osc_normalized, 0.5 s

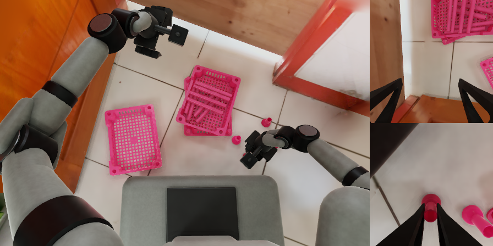R 276 -197 32, -25 25 -94, 72 70 0, 18. L 580 107 310, 25 -34 -91, -86 34 -37, 88. Camera 121 57 942, 30 -2 -95, -1 -100 1

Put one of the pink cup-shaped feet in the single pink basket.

[0.038, 0.144, 0.445, 0.000, -0.017, -0.019, 1.00, 0.000, 0.000, 0.000, 0.000, 0.000, 0.000, -1.00]
